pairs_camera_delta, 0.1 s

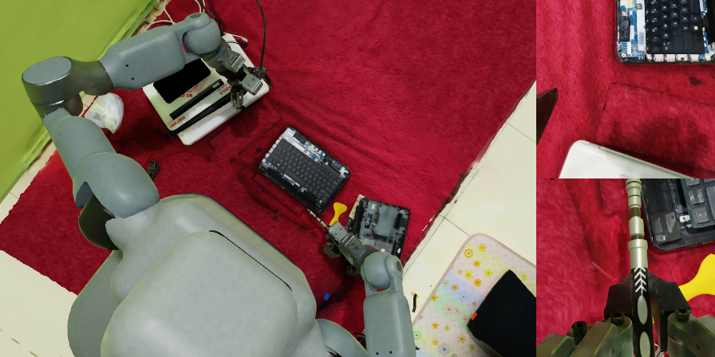R 194 162 1288, -33 -25 91, 70 -71 5, 11. L -19 -232 1196, 50 39 77, -59 81 -3, 100. Camera 1384, 0 -4 -100

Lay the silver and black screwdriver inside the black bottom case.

R: position x=+48 y=+23 z=+0 rotation rx=-0.9 ry=+1.6 rz=+15.0 grip=-11 | L: position x=+0 y=+0 z=+0 rotation rx=-0.1 ry=-0.1 rz=+0.0 grip=+1
